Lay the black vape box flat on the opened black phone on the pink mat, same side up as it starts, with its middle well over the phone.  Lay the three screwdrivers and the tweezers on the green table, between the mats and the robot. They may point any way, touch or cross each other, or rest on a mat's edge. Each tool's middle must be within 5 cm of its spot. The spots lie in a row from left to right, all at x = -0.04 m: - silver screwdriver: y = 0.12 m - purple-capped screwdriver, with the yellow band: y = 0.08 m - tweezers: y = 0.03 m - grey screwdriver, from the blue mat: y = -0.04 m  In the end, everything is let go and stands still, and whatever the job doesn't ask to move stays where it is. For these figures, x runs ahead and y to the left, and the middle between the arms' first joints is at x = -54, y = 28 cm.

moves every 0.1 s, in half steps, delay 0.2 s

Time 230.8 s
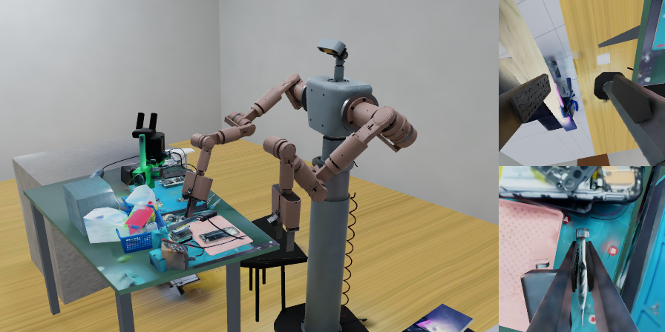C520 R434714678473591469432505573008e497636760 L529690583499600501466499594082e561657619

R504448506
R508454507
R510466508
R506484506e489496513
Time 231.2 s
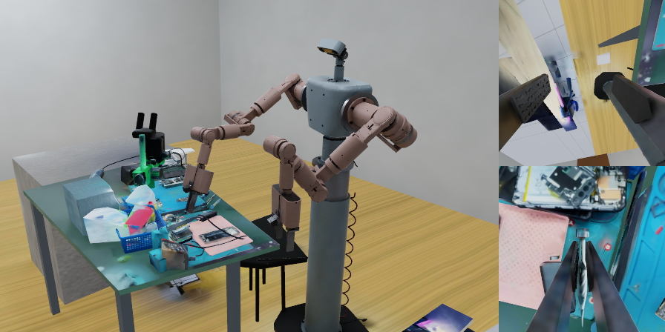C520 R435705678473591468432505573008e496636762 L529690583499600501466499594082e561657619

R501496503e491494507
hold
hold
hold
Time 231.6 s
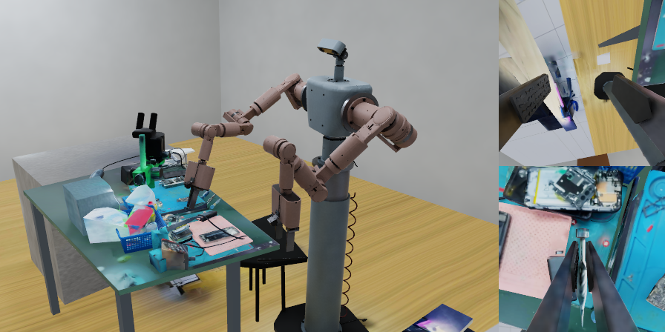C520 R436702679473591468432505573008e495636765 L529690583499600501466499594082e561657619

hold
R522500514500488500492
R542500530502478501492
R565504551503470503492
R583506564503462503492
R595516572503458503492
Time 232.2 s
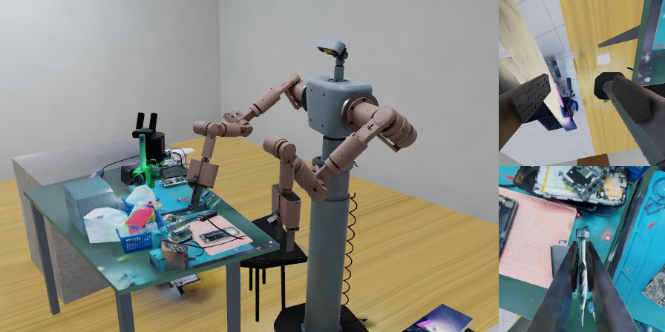C520 R442701683476591466424504565008e494641771 L529690583499600501466499594082e561657619

R598522578503456503492
R567546556504466501492
R537568534504478501492
R517558517502490501492
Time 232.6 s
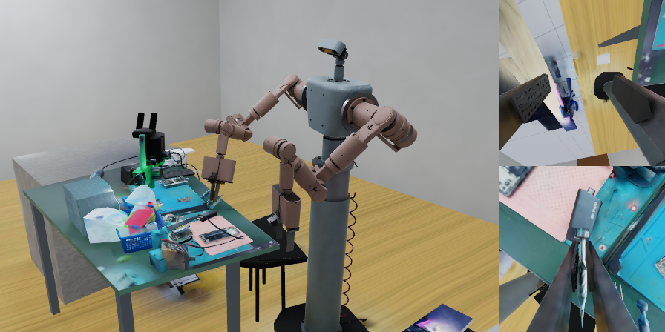C520 R460704696485591461408501538008e495652789 L529690583499600501466499594082e561657619

R506542506
R502520501500500500514
R502506501500500500514
R500502500500500500506
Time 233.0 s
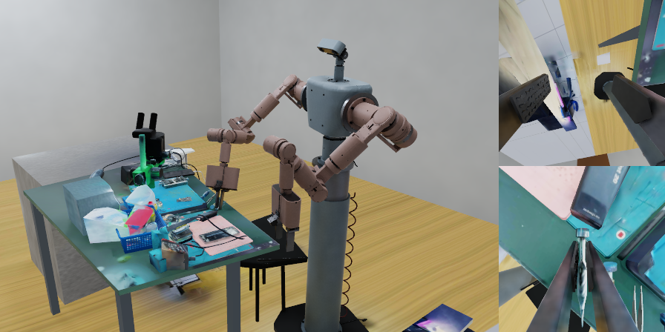C520 R464714699487591461405500531012e497656795 L529690583499600501466499594082e561657619

hold
hold
hold
hold
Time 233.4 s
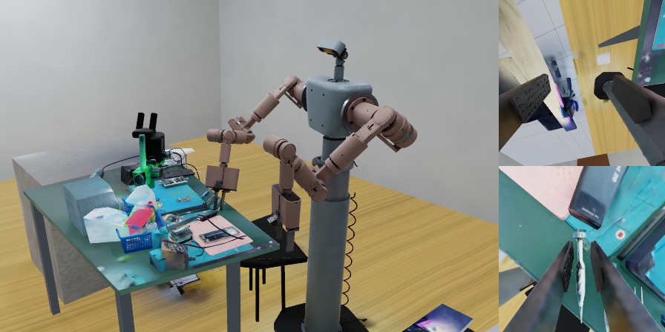C520 R464715699487591461405500531021e498656795 L529690583499600501466499594082e561657619

R501470503497504501500
R501440504497508503500
R480436467489532507540
R460438428479554512540
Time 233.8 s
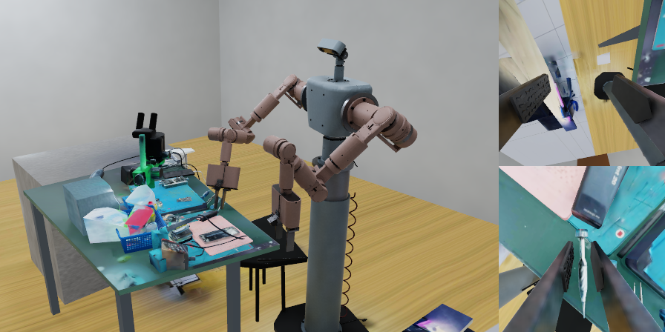C520 R465711699486591461406500533021e498656794 L529690583499600501466499594082e561657619

R467466426481546512521
R477494441486534510507
R490502469492516506500
R501500490
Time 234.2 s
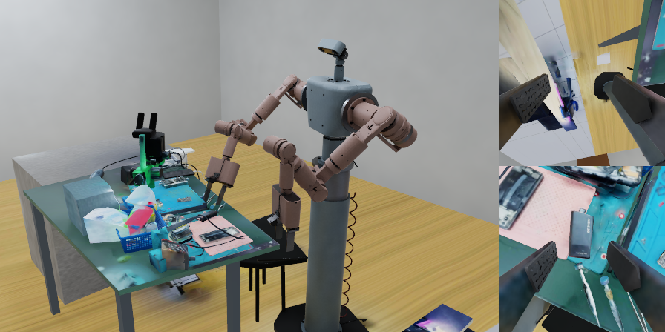C520 R457701688466584458422499562067e500657787 L529690583499600501466499594082e561657619

hold
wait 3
R493520495
R487540489501502498500
R483548483
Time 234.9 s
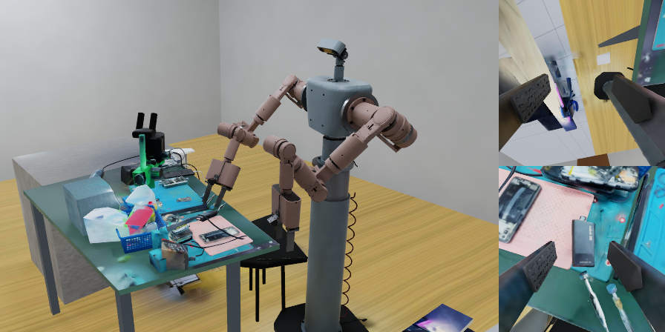C520 R456702685463582457424500565068e503658784 L529690583499600501466499594082e561657619

R483546477
R487536483
R492524487
R496512492500500500460
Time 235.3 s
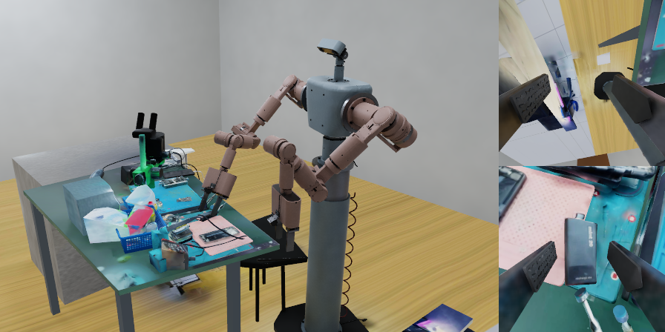C520 R452711682463583458425500566068e504659781 L529690583499600501466499594082e561657619

R499504497500500500460
R500500500500500500460
R500500500500500500460
R500486500500500500460
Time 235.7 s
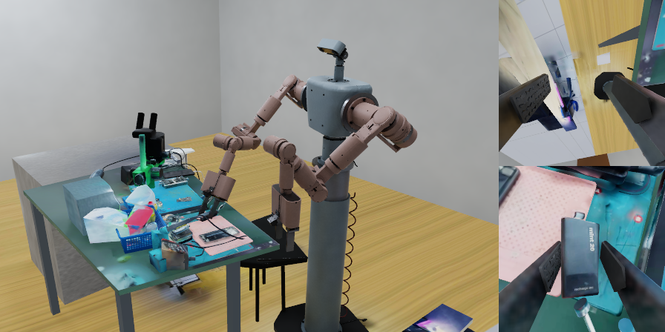C520 R451713680463583458425500566048e505659780 L529690583499600501466499594082e561657619

R500474500
R500470494
R501472490
R502484494
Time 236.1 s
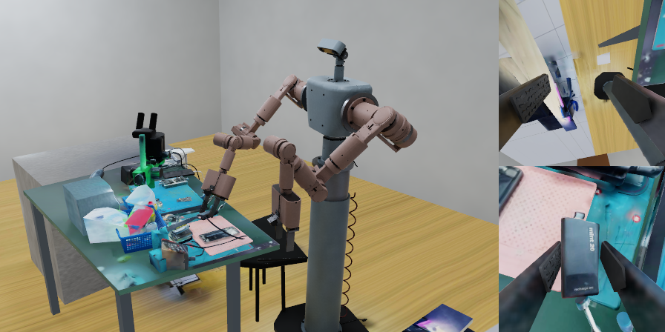C520 R452711681463583459425500566048e504658780 L529690583499600501466499594082e561657619

R501494498
hold
hold
R509496474500496500490
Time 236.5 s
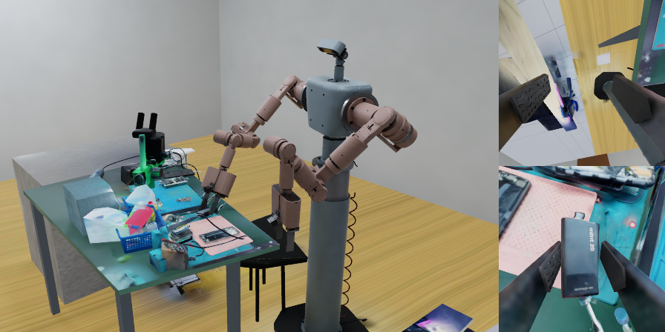C520 R452709680463583458425500566048e504657778 L529690583499600501466499594082e561657619

R522496451500492500490
R535492419500488500490
R545490399500484500490
R552486385497482501490
R553486381497482501490
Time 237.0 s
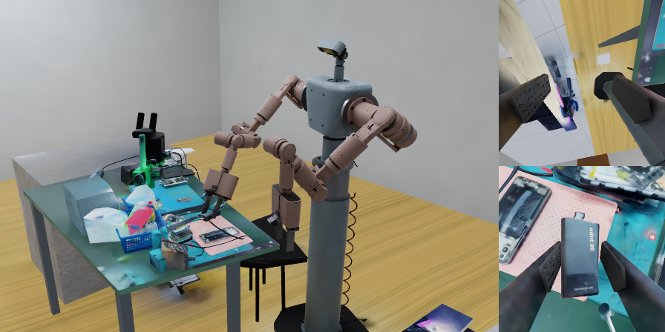C520 R457708668466583456421500561048e506653769 L529690583499600501466499594082e561657619

R548494396500486500490
R541500410500490500490
R527510444
R514520473
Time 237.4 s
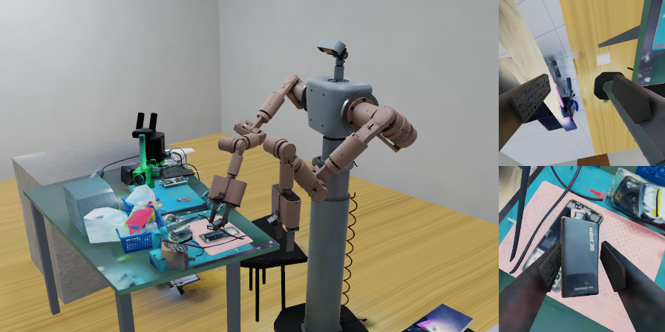C520 R467707646471583452414499552048e511645753 L529690583499600501466499594082e561657619

R505514491500500500521
R503504497500500500521e491490501
R501500498500500500513e489490502
hold
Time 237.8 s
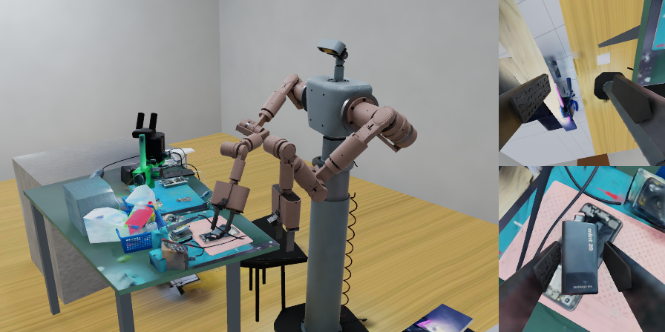C520 R469710640471583452414499550061e514641747 L529690583499600501466499594082e561657619

hold
hold
hold
hold
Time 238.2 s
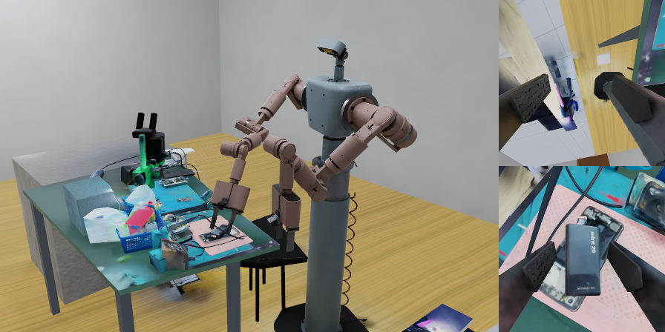C520 R469709639471583452413499550068e513640748 L529690583499600501466499594082e561657619

R507478511
R512454519
R521436537
R529428555
R536434566500500500514
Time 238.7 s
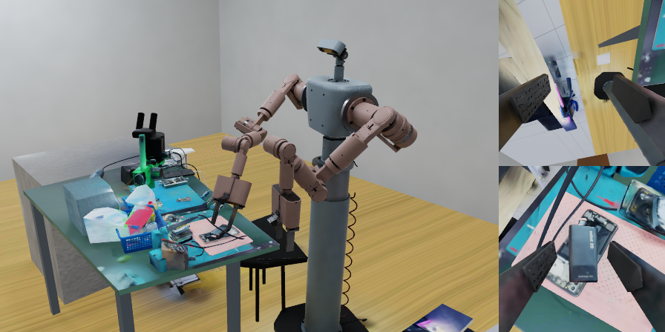C520 R471702642471583451414500550068e511641751 L529690583499600501466499594082e561657619

R539448574500500500514e462516559
R533462561e467508550
R523478549
R508488524
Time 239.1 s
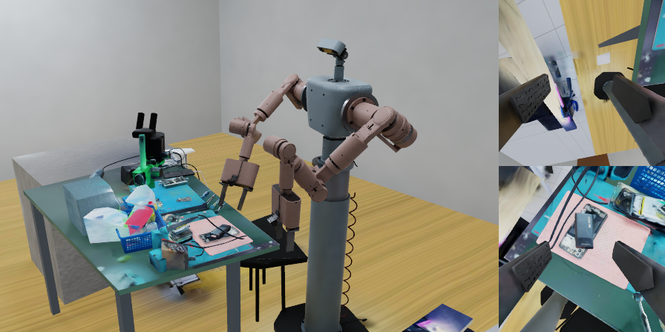C520 R480690656472583451414501551081e505646761 L529690583499600501466499594082e561657619

R502498507
hold
hold
hold
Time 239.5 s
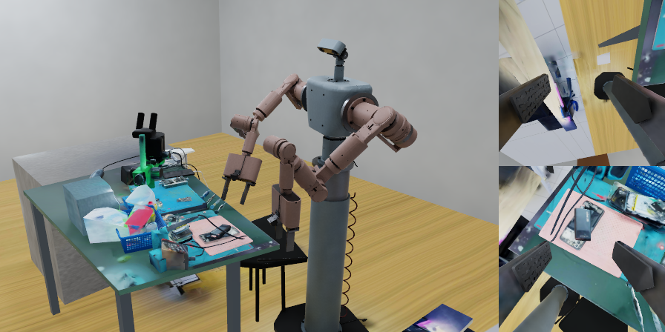C520 R482687660471583451414500550081e502646765 L529690583499600501466499594082e561657619

hold
hold
hold
hold
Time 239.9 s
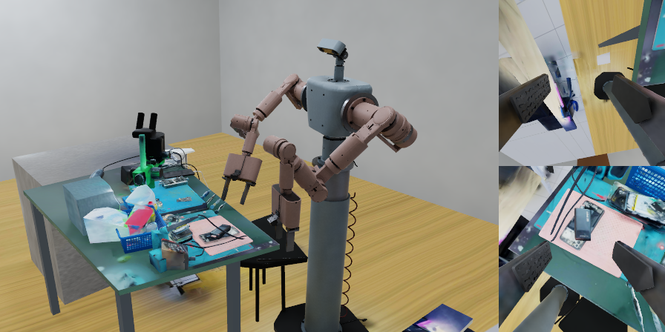C520 R482687660471583451414500550081e502646765 L529690583499600501466499594082e561657619

hold
hold
hold
hold
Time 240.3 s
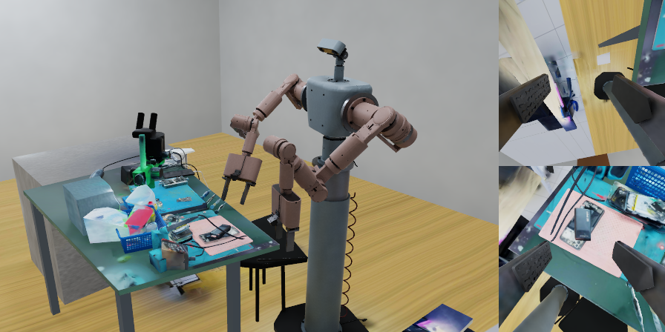C520 R482687660471583451414500550081e502646765 L529690583499600501466499594082e561657619

hold
hold
hold
hold
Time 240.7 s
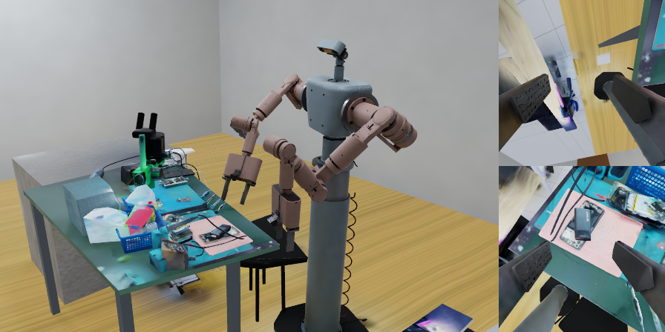C520 R482687660471583451414500550081e502646765 L529690583499600501466499594082e561657619

done
